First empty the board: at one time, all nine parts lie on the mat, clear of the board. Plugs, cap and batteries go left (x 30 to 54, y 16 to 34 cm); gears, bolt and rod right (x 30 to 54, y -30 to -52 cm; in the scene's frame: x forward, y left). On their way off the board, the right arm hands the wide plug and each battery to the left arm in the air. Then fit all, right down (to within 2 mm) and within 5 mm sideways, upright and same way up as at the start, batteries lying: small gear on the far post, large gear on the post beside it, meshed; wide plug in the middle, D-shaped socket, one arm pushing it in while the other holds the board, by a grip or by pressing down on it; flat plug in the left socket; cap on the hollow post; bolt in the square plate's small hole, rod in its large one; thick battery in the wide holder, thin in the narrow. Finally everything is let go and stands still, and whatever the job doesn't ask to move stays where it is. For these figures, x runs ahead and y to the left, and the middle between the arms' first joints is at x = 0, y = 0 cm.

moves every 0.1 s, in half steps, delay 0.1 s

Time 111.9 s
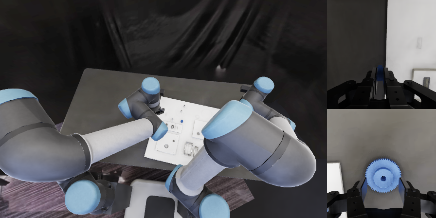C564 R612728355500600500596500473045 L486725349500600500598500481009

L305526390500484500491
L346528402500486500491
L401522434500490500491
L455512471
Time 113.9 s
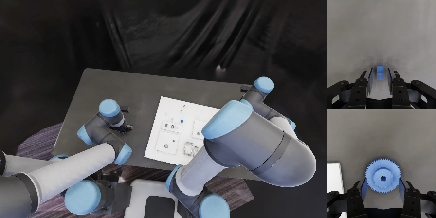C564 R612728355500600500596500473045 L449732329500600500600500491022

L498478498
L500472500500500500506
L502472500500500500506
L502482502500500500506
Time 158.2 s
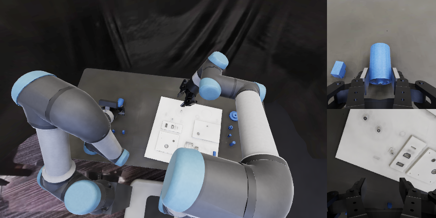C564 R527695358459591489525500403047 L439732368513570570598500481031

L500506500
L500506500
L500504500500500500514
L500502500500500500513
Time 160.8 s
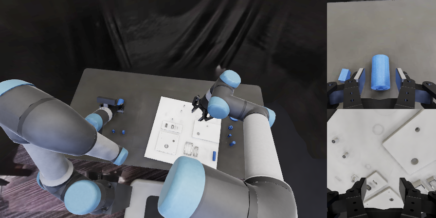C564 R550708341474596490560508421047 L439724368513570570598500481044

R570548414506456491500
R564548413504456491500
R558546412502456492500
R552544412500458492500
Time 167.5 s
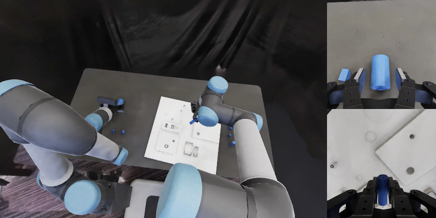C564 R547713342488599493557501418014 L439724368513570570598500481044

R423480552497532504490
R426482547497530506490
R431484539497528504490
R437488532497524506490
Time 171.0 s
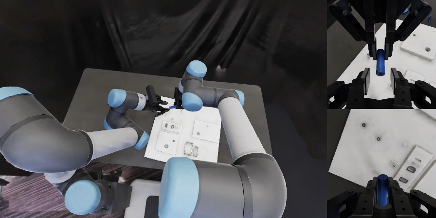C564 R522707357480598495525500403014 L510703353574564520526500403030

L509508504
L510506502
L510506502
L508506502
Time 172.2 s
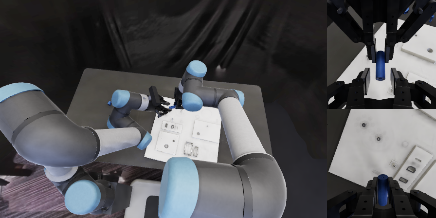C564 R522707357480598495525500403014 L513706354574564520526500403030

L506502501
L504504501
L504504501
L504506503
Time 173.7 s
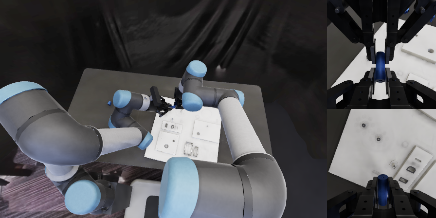C564 R522707357480598495525500403018 L514706354574565520526500403014

R500500500500500500508
R504476501
R510452502
R514436503
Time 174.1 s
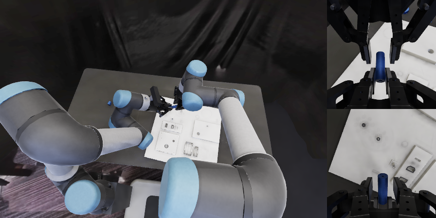C564 R522705357480598495525500403030 L514706354574564520526500403014

R514440503
R510462502
R506480503
R504496501
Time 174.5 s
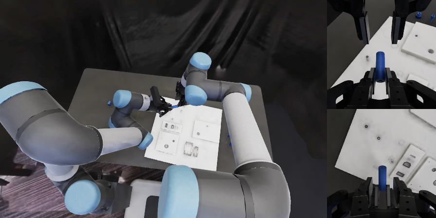C564 R524696357480598495525500403030 L514706354574564520526500403014

R504496501
R502498500
R502496500
R502496500
R504498501
R504498501
R504498501
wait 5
L493508503500496500490
L477528512497484504490
L452556525495466507490
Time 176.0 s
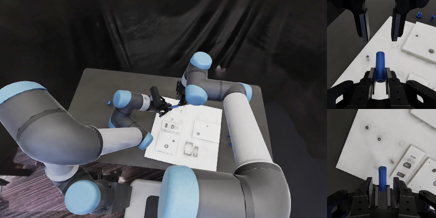C564 R524696358480598495525500403030 L514707355573565521527500404014

L426580534492448511490
L401592538494434511490
L379590537494426509490
L359580533499420506490
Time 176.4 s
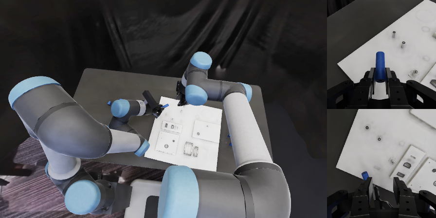C564 R524696358480598495525500403030 L500721361559570540557499418014

L348564525502418502490
L344546516506420499490
L352526508509428498490
L369510503509438496490
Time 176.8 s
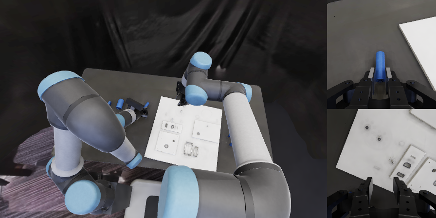C564 R524696357480598495525500403030 L473731366532569565590501455014

L398500498509452496490
L435498497507470495490
L470500496504488499490
L491500496
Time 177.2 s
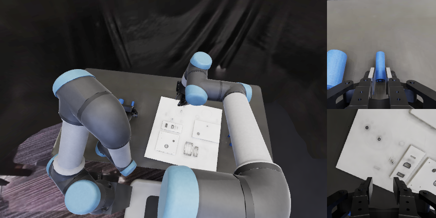C564 R524696357480598495525500403030 L457732366514565575598500482014

L496500497
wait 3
L498502498
L500504500
L500506500
L500506500
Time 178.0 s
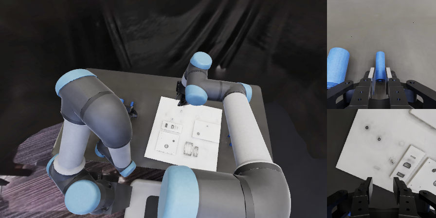C564 R524696357480598495525500403030 L456732366514565575598500482014

L500506500
L500506500
L500504500500500500514
L500500500500500500514
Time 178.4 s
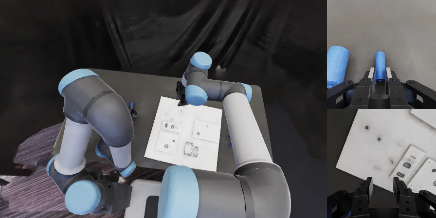C564 R524696357480598495525500403030 L456733365514565575598500482014

L500498500500500500514
L500498500500500500506
L500462500
L500426500
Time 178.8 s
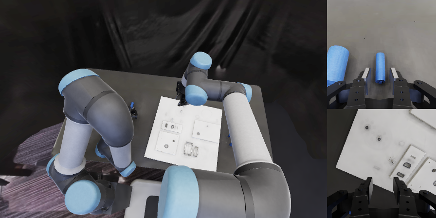C564 R524696357480598495525500403030 L456733365514565575598500482028

L500384500
L500374500
L500380500
L500398500
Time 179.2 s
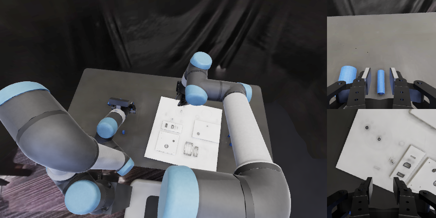C564 R524696357480598495525500403030 L456714365513565575598500482028

L502442500
L502474502
hold
hold
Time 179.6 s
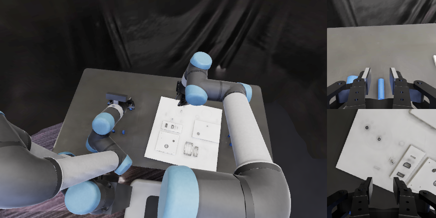C564 R524696357480598495525500403030 L456705365514565575598500482028

hold
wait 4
R510506490500504502500
R536522462497512506500
R566544423496524511500
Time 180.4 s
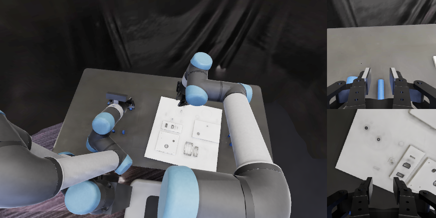C564 R525697356480598495524500403030 L456704366514565575598500482028

R583566388497534518500
R580582363498540522500
R562590353500544522500
R536592356502544523500
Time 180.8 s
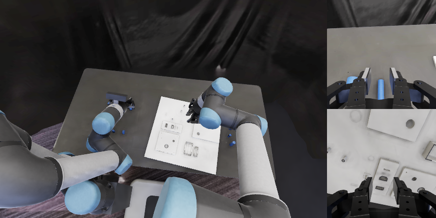C564 R539709336468595498503499400030 L456704366514565575598500482028

R514586376504540521500
R498570406505532517500
R493546444502522511500
R494520476501510504500
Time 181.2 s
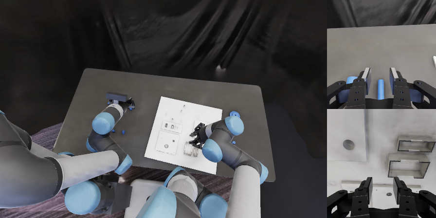C564 R542723315458590509480500402030 L456704366514565575598500482028

R499504496
hold
hold
hold
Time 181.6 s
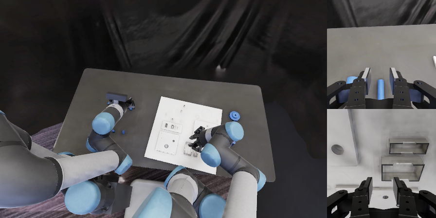C564 R541725313457590510477500403030 L456704366514565575598500482028

hold
R500506502500500500485
R500512502500500500485
R500516502500500500486
R498510500
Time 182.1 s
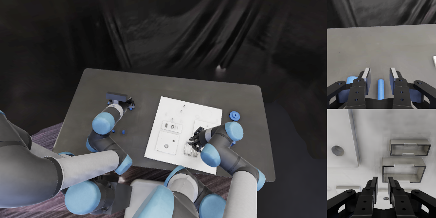C564 R541726313457590510477500403016 L456704366514565575598500482028

R498508500
R498508500
R498512500
R498510500
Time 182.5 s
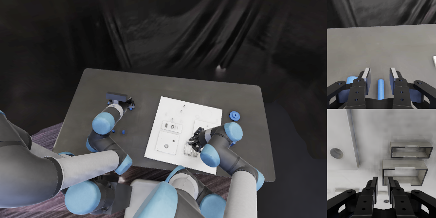C564 R541728313457590511477501403015 L456704366514565575598500482028

R498510500
R498508500
R498508500
R498506500
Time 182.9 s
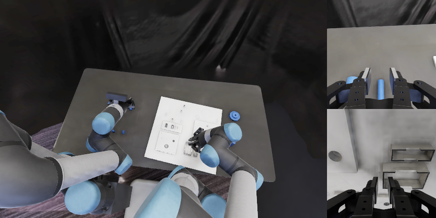C564 R541729313457590511477501403015 L456704366514565575598500482028

R498508500
R498508500
R498508500
R498506500
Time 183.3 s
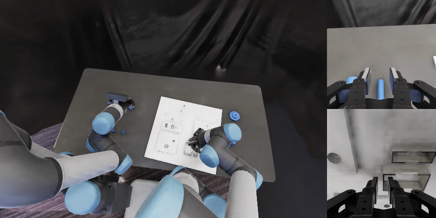C564 R541730313457590511477501403015 L456704366514565575598500482028

R498506498
R498506498
R498506500
R498502500
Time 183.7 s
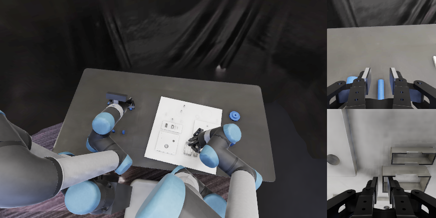C564 R541731313457590511477501403015 L456704366514565575598500482028

hold
R498498500
R500498500
R500498500500500500485
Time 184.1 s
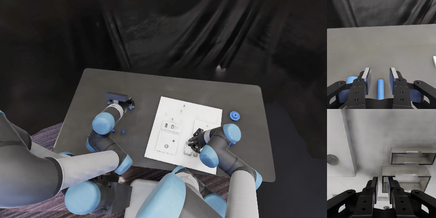C564 R541731313457590510477500403015 L456704366514565575598500482028

R500498500500500500485
R500498502500500500486
hold
hold
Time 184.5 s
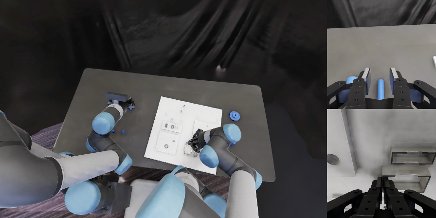C564 R541731313457590510477500403003 L456704366514565575598500482028

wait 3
L500502502498500502500
L496510507493500505500
L491522517488502510500
L483532523481502515500
L476542530476504520500
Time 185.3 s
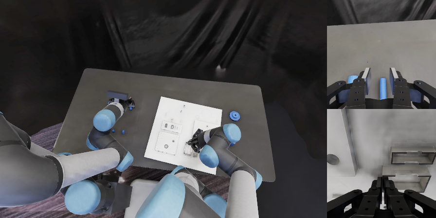C564 R541731313457590510477500403003 L455707367512569572598503481028

L467548532469504522500
L459552533465506524500
L449552529459506521500
L442548523456506518500
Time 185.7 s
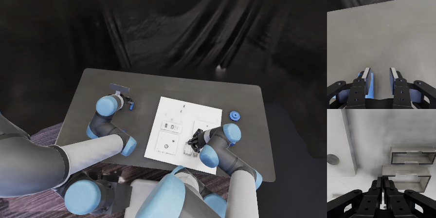C564 R541731313457590510477500403003 L449715373503582557597512477028

L436544516455506513500
L433536509453506511500
L432530503454504505500
L435522497457504502500
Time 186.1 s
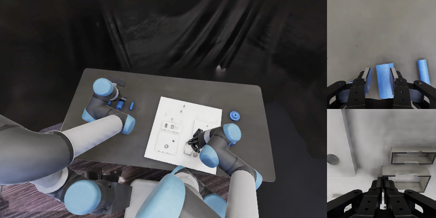C564 R541731313457590510477500403003 L438723376497595531594513470028

L438514492462502499500
L445508489466502497500
L455502489472500497500
L465502489478500496500
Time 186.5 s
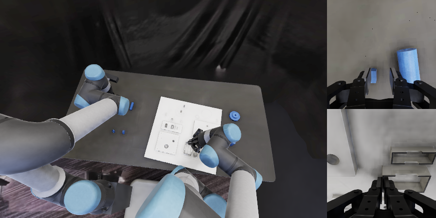C564 R541731313457590510477500403003 L427725375498600508594504466028

L479500492486500497500
L491500496494500499500
hold
hold
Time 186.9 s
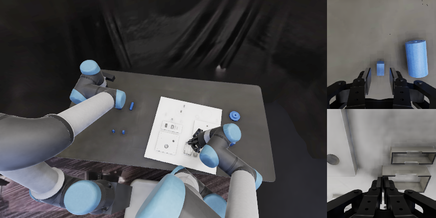C564 R541731313457590510477500403003 L423725374500600500594500466028

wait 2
L498510498
L499520496
L501528496
L500530498
L500528498
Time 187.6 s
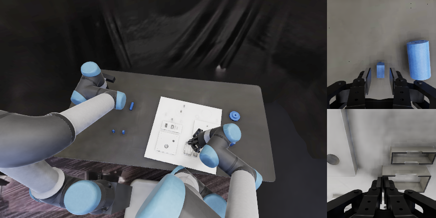C564 R541731313457590510477500403003 L423728374500600500594500466028

L500528498
L498520498
L498516498
L500508498498500500472
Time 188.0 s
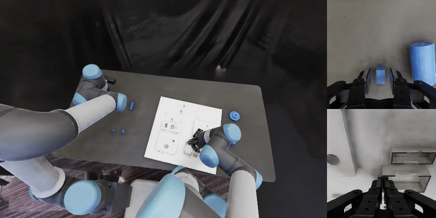C564 R541731313457590510477500403003 L423732374500600500594500466028

L501504496498500500472
L500500498500500500474
L498498498500500500489
L500474498500500500489
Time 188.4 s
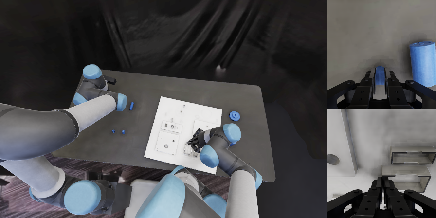C564 R541731313457590510477500403003 L423732374500600500594500466011

L500450498500500500489
L500434500
L500438502
L502460502
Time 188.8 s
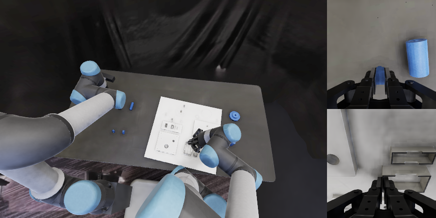C564 R541731313457590510477500403003 L423725373500600500594500466011

L502480502
L500496502
L500496502
L500496502
L502496502
L502496502
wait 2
L512498500
L540498502
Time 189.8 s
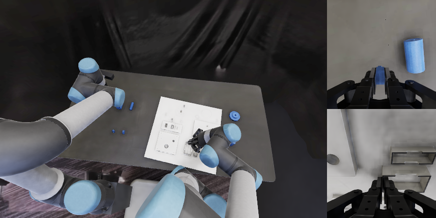C564 R541731313457590510477500403003 L423721373500600500594500466011

L586500501500498500490
L629502495500496500490
L668506484500494500490
L693506471500494500490
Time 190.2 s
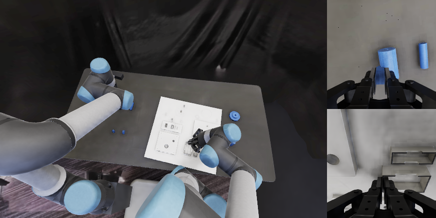C564 R541731313457590510477500403003 L440721373500600500595500468011

L709510451498494500490
L716510430498494500490
L713510413498492500490
L701508399500492502490
